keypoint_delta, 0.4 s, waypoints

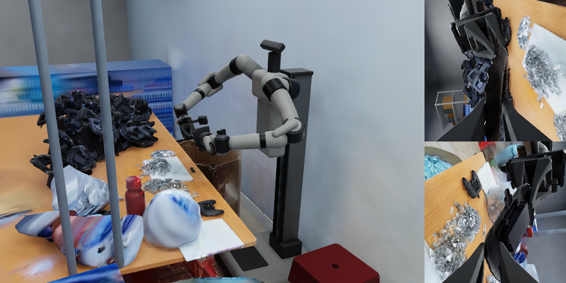R -105 634 1807, 26 27 -93, -22 -92 -32, 14. L -76 605 1710, -47 22 85, 16 97 -17, 15. Camera 832, 0 34 94, 100 0 0

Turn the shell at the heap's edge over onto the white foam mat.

R496499499523493507512510506 L485496495524499510511515503
